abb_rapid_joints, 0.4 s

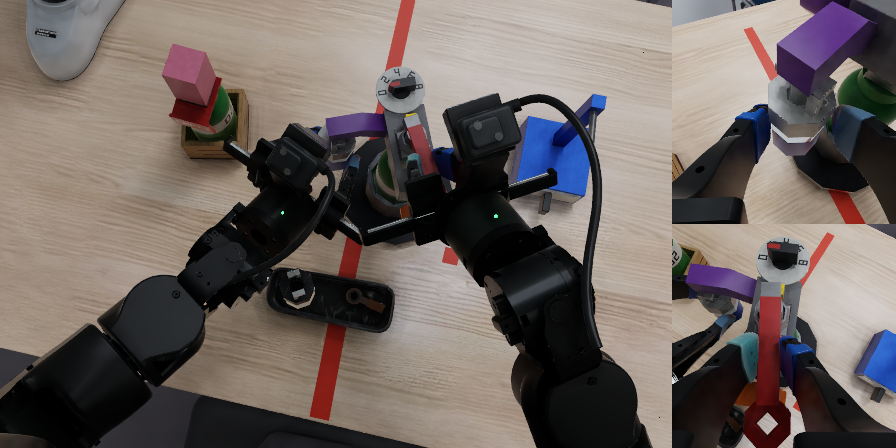R joints 12 23 -27 114 25 0 -56, 316 -35 217, 59 35 -73, 49 -87 -2, 14. L joints -12 -21 40 84 -19 7 9, 340 55 133, 80 -36 -48, -41 -91 0, 36. Camera 128 11 821, 19 4 -98, 19 -98 0
T_ROB_R: MoveAbsJ [12.4,22.9,-27.3,113.6,24.7,0.3,-56.2], vmax, fine, tool0;
T_ROB_R: g_MoveTo 14.0;
T_ROB_L: MoveAbsJ [-12.3,-20.7,39.5,84.0,-19.2,6.6,8.8], vmax, fine, tool0;
T_ROB_L: g_MoveTo 35.6;

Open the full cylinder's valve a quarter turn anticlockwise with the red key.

T_ROB_R: MoveAbsJ [23.1,31.8,-25.2,100.0,43.5,30.2,-52.0], vmax, fine, tool0;
T_ROB_R: g_MoveTo 0.0;
T_ROB_L: MoveAbsJ [-23.2,-24.4,41.2,72.5,-22.7,-14.8,2.9], vmax, fine, tool0;
T_ROB_L: g_MoveTo 0.0;
